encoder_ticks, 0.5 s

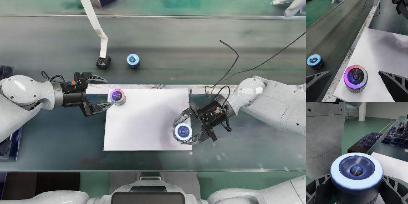R joints -126 43 96 -115 88 -43 69, 217 -103 215, -47 81 -34, 86 50 0, 57. L joints 99 63 -73 -123 -105 -23 -42, 354 154 230, 27 -72 -64, -94 -35 -1, 78. Camera 150 -7 847, 27 0 -96, 1 -100 0
615,2541,3140,736,3048,1556,2836,57,3178,2759,1217,647,851,1784,1575,78

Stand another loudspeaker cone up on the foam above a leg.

546,2552,3148,752,3004,1517,2785,17,3178,2759,1217,647,851,1784,1575,79
